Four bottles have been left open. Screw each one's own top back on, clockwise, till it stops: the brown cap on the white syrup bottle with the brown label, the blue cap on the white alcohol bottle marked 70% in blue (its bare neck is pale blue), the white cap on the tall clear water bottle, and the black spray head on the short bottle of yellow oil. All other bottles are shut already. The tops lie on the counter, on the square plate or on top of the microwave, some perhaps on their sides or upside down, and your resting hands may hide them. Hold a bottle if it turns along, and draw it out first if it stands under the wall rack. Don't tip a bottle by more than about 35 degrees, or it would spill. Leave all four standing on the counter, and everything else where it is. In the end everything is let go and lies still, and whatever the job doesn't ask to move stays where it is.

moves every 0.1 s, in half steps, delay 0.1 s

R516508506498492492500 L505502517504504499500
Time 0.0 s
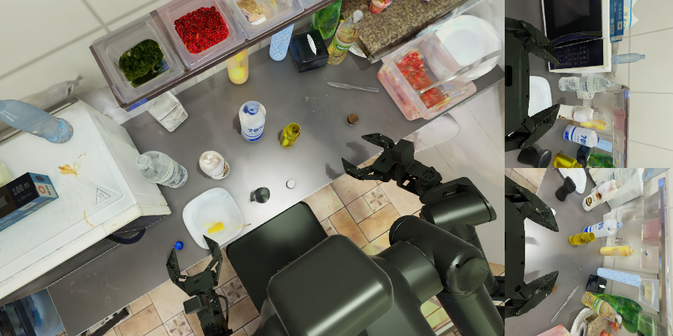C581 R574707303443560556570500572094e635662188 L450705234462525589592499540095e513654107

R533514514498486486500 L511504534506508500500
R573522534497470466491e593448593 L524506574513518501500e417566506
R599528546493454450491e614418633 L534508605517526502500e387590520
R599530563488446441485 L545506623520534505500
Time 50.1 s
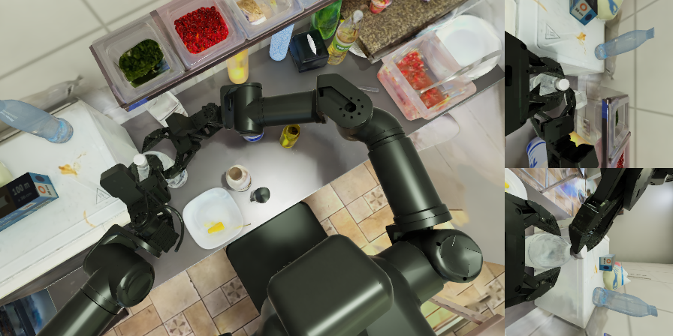C581 R421689280418530451449500586078e555638299 L426672284459562567585499552032e417601168

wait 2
L500504500
L500506500
L502510499499534498490
L502514499498570499490
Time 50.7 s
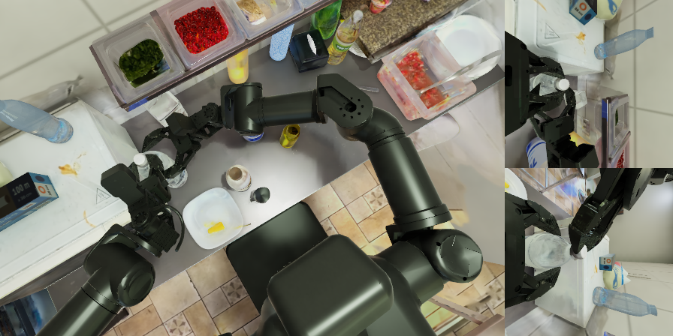C581 R421689280418530452449500586078e555638299 L427672285463561570588500547032e417602167

R500500492 L497514490497576497490
R499500490 L496514486497574497490
R499500490 L496514486495572497490
R497500490 L497512488496570499490
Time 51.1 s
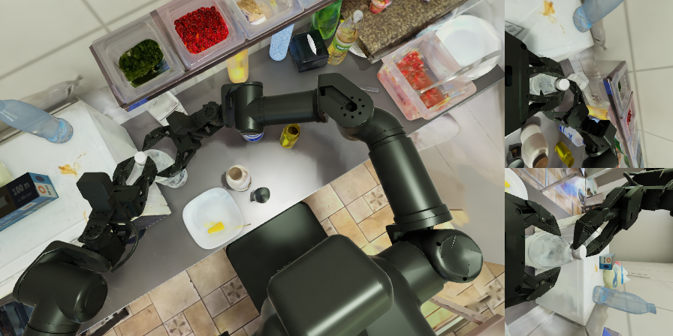C581 R422688281418531452450500586078e555638299 L427673285505561579600500493032e417609154

R498500494 L497510490496576499490
L498508494498580499490
L499508496498590499490
L497510497498598501490
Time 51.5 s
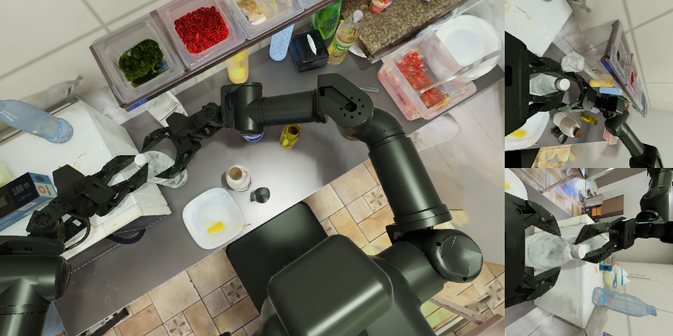C581 R422688280418530451449500586078e555638299 L428673283548562562580500439033e416607164

L498512501498596501490
L501512504498590501490
L506512507500564500490
R499502504 L506510509502540499490
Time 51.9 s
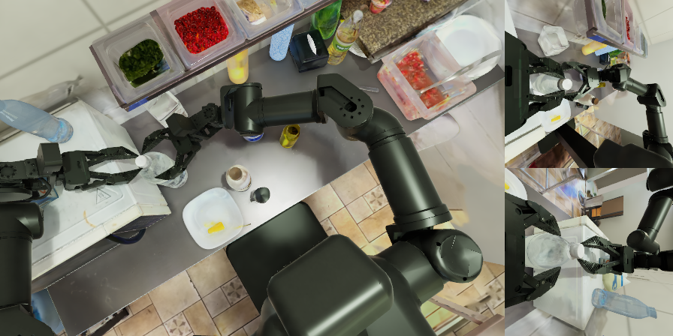C581 R422688279418530451448500586078e555638299 L427674282575563520526499404032e417612195

R497502505 L506506507499518498490
R497502503 L507506504
R497502503 L507504502
L507504502
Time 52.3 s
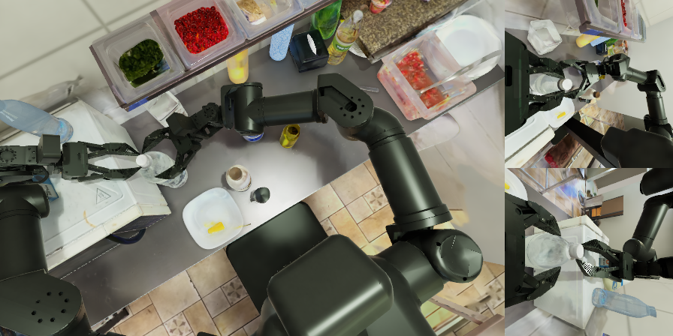C581 R422688279418530451448500586077e555638299 L427674282577563511514499401031e420618205

L508504500
L508504500
L508504500
L508504500
L508504500
L508504500
L508504500
L508504500
L508504500
L504502499500502500527
L500500500500502500527
L501500502500490500522
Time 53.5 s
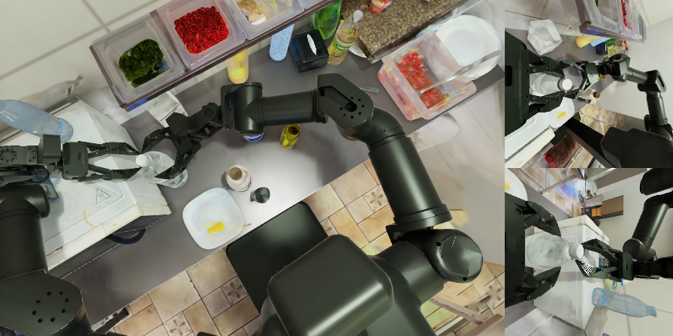C581 R422688279418530451449500586077e555638299 L427674282577563510514499401042e419618204

L497496505500478500509
L497492497500452500500
L500492500502428499500
L501484489502414499500
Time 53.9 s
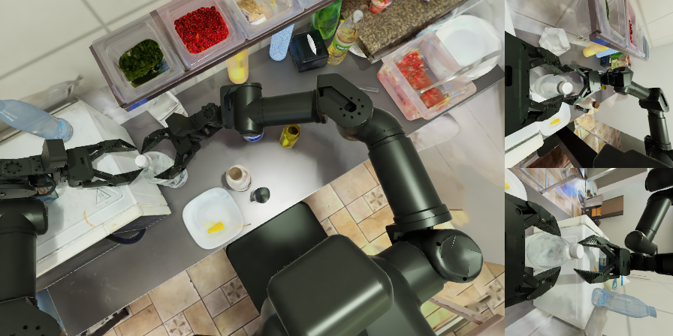C581 R421688279418530451449500586077e555638299 L426676285571563531541499409057e417612192

L508480492502408499500
L515478494502414499500
Re506512500 L520478497504420499500
Re506512500 L520480499504428501500e504546422
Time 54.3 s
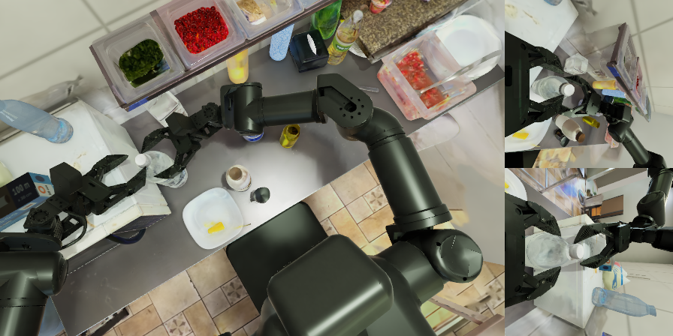C581 R421688279418530451449500586077e555638299 L424677284536564568589499455058e416606161

L514484498502432501500e501542456
L515484502504436499500
L513490501502438499500
L512498499500454500492
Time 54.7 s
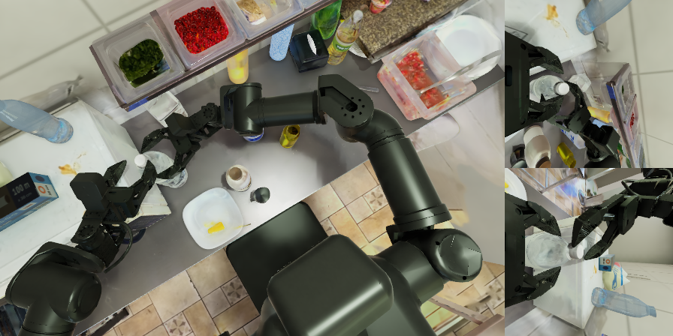C581 R421688279418530451449500586077e555639299 L424674284495562578600499506058e416612153

L512502499500470500492
L508500500500486500466
L508502500500498500469
L502498501500512500477
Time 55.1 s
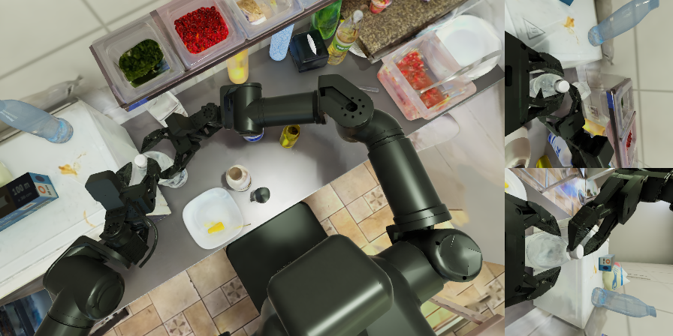C581 R421688279418530451449500586077e555639299 L427674284482562576597499524033e416610155

L494500500500522500490
L493502498500540500490
L493504498500556500490
R501504498e506512498 L493502496500562500490
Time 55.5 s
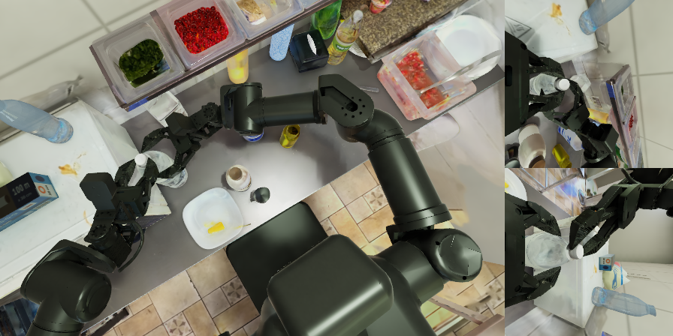C581 R421688280418530452449500586077e555639299 L427674284500562578600500500033e416612154

R501504498e506512498 L490502494498564501490
L493502496498570501490
L493504498498576501490
R502504501 L492504500500582500490
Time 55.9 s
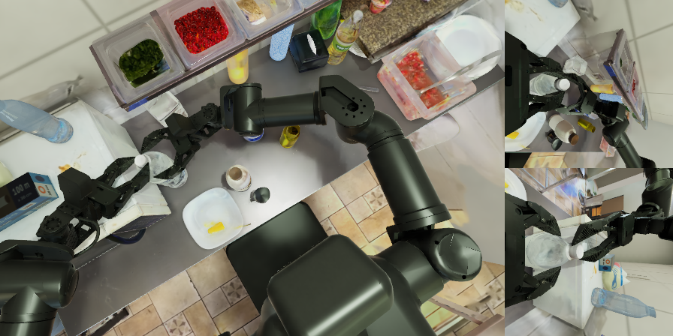C581 R421688279418530451449500586077e556641299 L428674283539562568587500450033e416610159

R503504503 L492504502500590500490
R501504504 L491504504500586500490
R502506506 L493506506501580502490
R502506508 L496506507501556502490
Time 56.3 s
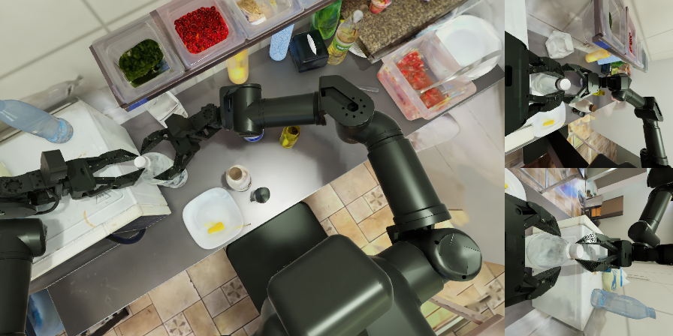C581 R421688278418530451448500586076e556641299 L427674281572562530540499408033e415609186

R502506508 L498508509500534500490
R503506503499500498520 L499506504500514500529
R503506503499500498520 L499504504500502500529
R502504501499500498516 L498500501500500500524
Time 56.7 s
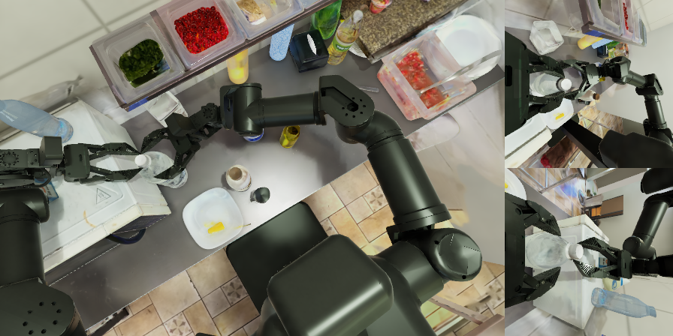C581 R421689279418531451449500586083e556641299 L427675283577562514519499402044e418617202

R498492501501500502507 L498498501500500500510
R498492501e504506501
R500492500e504508501 L501496502
R498490501 L501498502
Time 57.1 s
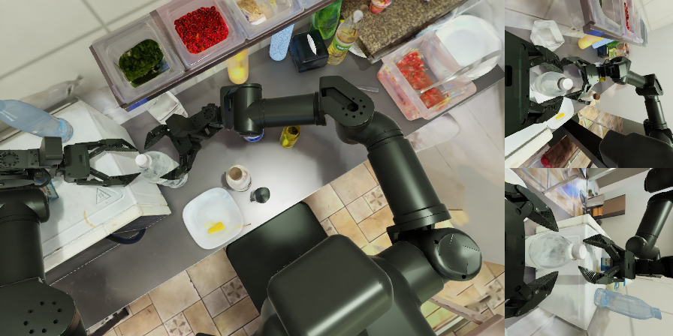C581 R422690279419532451449500586095e556641299 L427675282577562514519499402061e418617202

R498494501
R498496501
hold
hold
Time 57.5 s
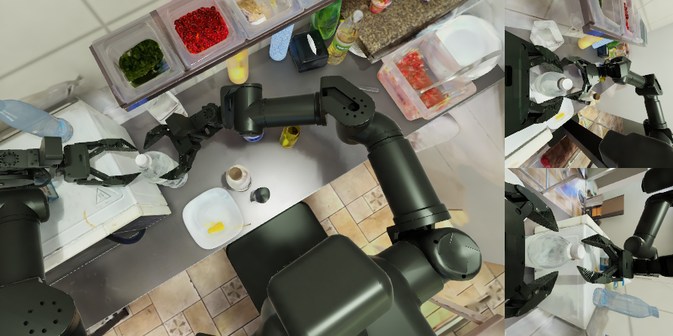C581 R422689279418531451449500586095e556642299 L427675282577562514519499402061e418617202

hold
hold
R512496507 L500480500
R524492514 L500460500
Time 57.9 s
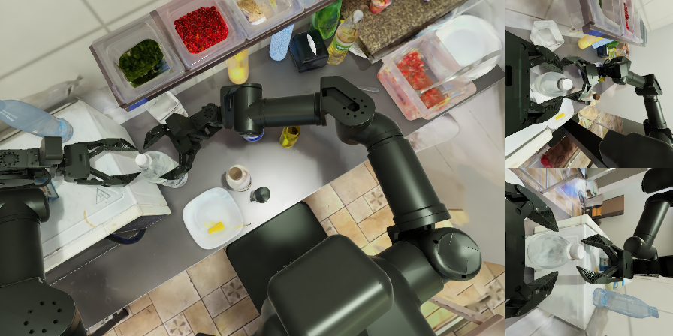C581 R422689279418531451449500586095e557642299 L427675283577562514519499402061e418617202

R547482529 L500450500
R565474541 L498450501
R577474542492510492500 L498470499
R582478534481518482500 L499488498
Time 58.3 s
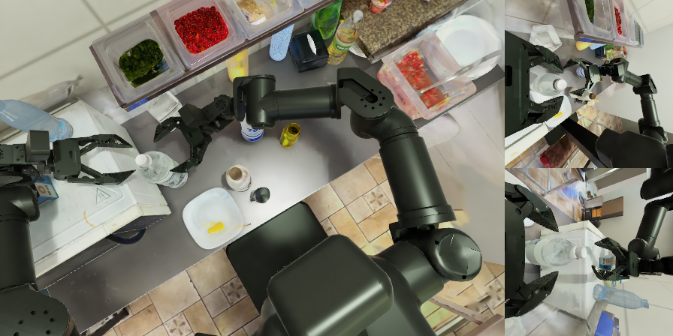C581 R433685286418531453451504587095e569637303 L427665283577563514519499402061e419613201

R600482502472532464495
R614484486467544447495
R629482464482536447492
R632484467497526451494
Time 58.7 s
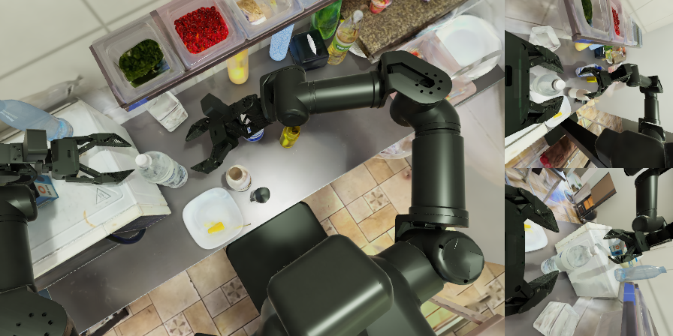C581 R452685285420548465479532592091e586628306 L427665283577562514519499402061e419613201

R633498465510516454493
R631508470517512454495
R627532471521506455495
R622558476526500456500
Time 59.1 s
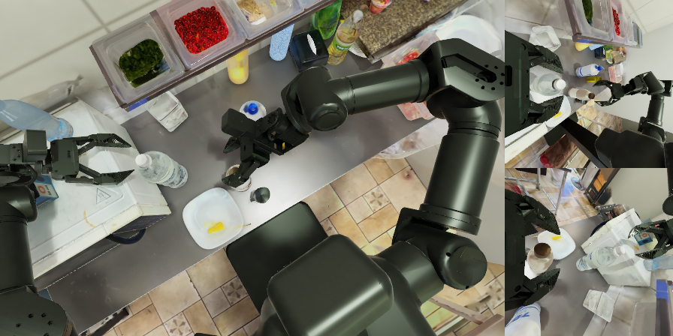C581 R479687278437575479503529596084e597616305 L427665283577562514519499402061e419613201

R612582470526494456500
R602594465523490455500
R588602448522482457500
R575606439520476459500
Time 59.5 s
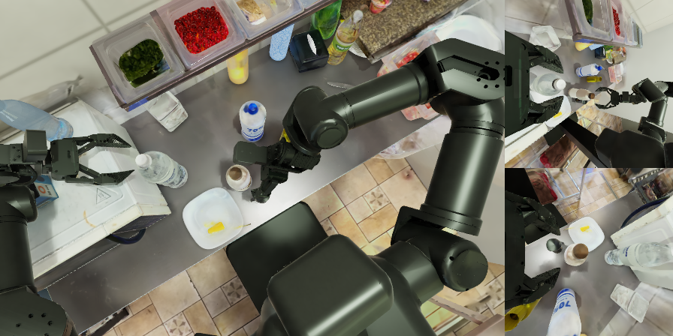C581 R500703273464593493505510599082e593612304 L427665283577562514519499402061e419613201

R555582444513480470500
R538558457509486479500
R519528478506494490500
R511514487
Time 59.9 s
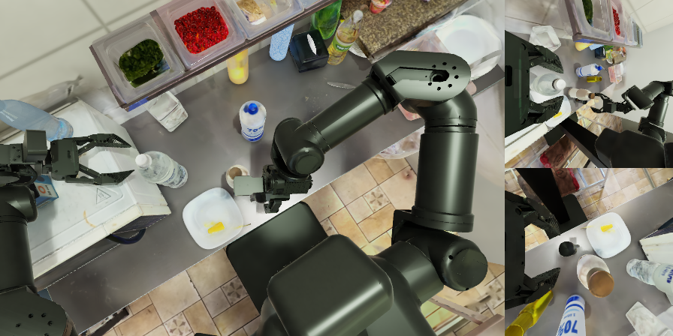C581 R509716265481598499495500600082e579613305 L427665283577562514519499402061e419613201

R506506498
R506504498
R506504500
R506504500
R504502499
hold
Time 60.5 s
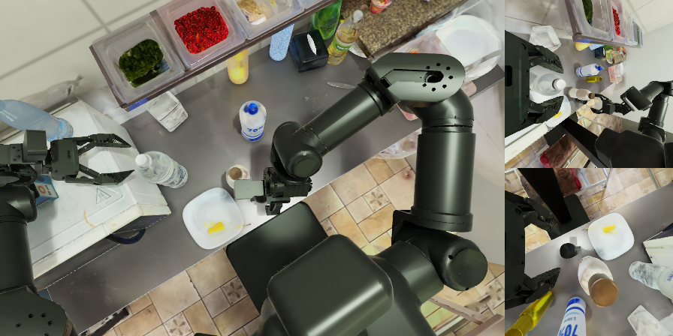C581 R510717264483598499494500600082e578614305 L427665283577562514519499402061e419613201

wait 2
R498512501
R496522499
R491544498
R489560497
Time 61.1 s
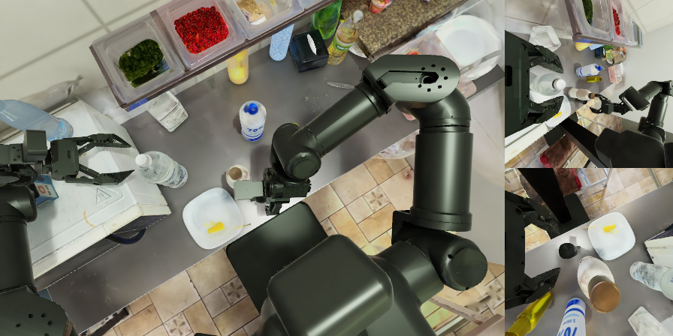C581 R510720264482598500494499600082e577616305 L427665283577562514519499402061e419613201

R492560494
R496550493
R497530497
R499518498
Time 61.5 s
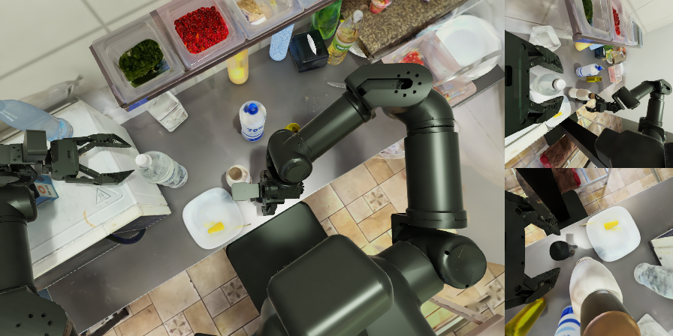C581 R508730263483598499494500600082e573622305 L427665283577562514519499402061e419613201

R498508501498500501481
R498504501498500501481
R499502502500500500463
R499502502500500500472
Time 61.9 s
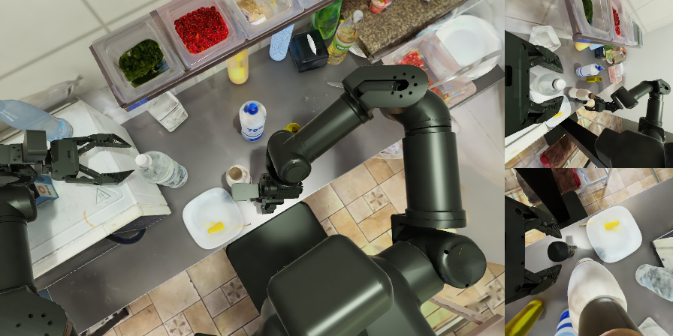C581 R508732263482598498494500600059e573623305 L427665283577562514519499402061e419613201

R499502502500500500482
R501504502500500500491
R501488502500500500491
R501472502500500500491
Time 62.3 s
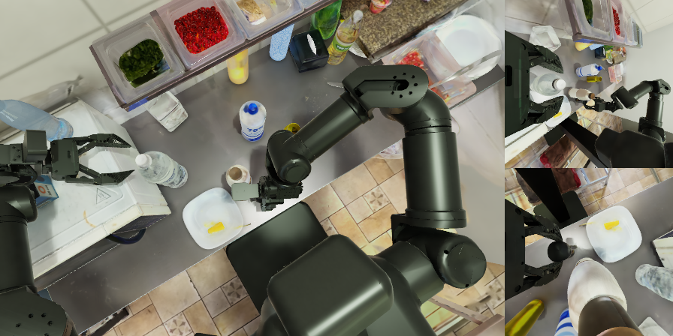C581 R508732263483598498494501600051e573622305 L427665283577562514519499402061e419612201

R501440512500488500490 L523504500506508500500
R498416525501476502490 L546510500511514501500
R494416549503462505490 L590518497517528502500
R500430562503450505490 L625522494525540502500
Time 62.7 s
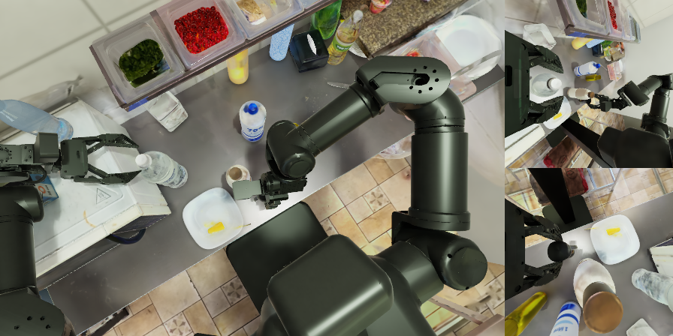C581 R510721265485599495481502598051e576615305 L433667283577563512512505401061e418612200

R504442561503452503490 L643526485527544499505
R503448551501458504490 L645528478526542497505
R505454544501460504490 L645528468525538493506
R507458544501462502490 L643528462525538491500
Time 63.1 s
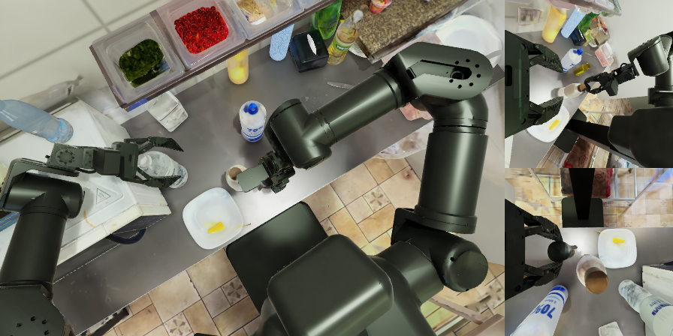C581 R512711276486599490449501586051e584609304 L460673280579562502484524404065e419612201

R508458545501458502490 L642528456522536490500
R513460550502456501490 L643526454522532488500
R522458558502450499490 L640522450523528484500
R522454567502444499490 L641520446522526480500
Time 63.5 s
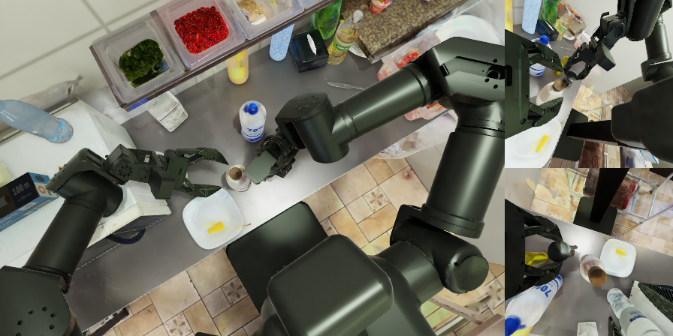C581 R514702285490598485419501559051e594604302 L491679271583556494464544418067e420614204

R522456575502446499490 L641518448518520475507
R519460573502446501490 L641518448517514469507
R519464572502448501490 L643520454511502462508
R518468570502448499490 L645522462507492457505
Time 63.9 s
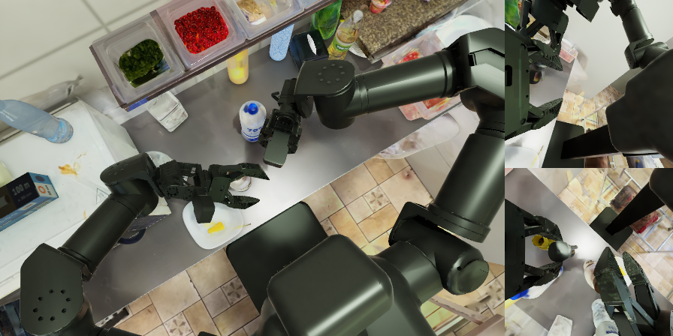C581 R517694296496598483403500525051e601602301 L515683263591542494467560427073e421622207

R517472570500448500490 L638538490497470451506
R514476569500448500490 L631550517490452445505
R509478566501450502490 L596572549480436449506e531658485
R508480562502448501490 L571580574473426451500e549658481
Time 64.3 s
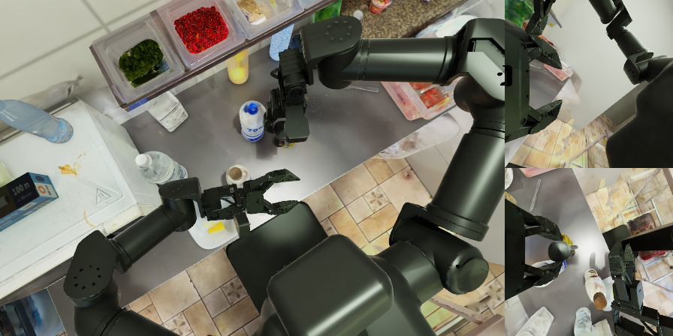C581 R522689309503598482401501485051e599604302 L540691267597509521510565424079e424644209

R505488548502462501490 L535588592468422459505
R499492533501476502490 L514592600466422464500
R498496517500488500490 L488592603462418467500
R496496507 L478592595458418468500
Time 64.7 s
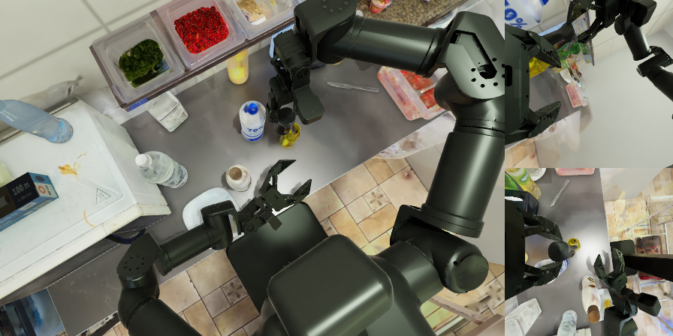C581 R524687317507598484408501461051e592607303 L544708288570495572568538437084e435670206

R494496502 L464586582456422466500
R494496502 L456580576456422466500
R496496501 L464560553466442474500
R496496501 L482538532476464481500
